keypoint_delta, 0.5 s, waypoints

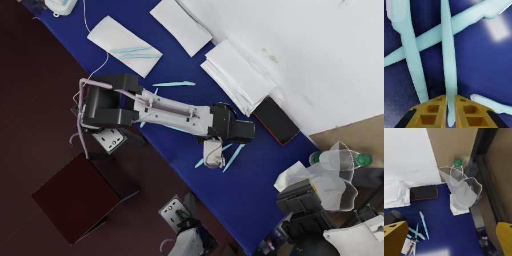R 224 409 -87, 60 70 38, 54 0 -84, 94. L 63 795 90, 1 100 0, -100 1 -7, 7. Camera 812, 0 99 14, 100 0 0

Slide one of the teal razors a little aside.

R500500500500501500500501500 L498478499504500501495501500
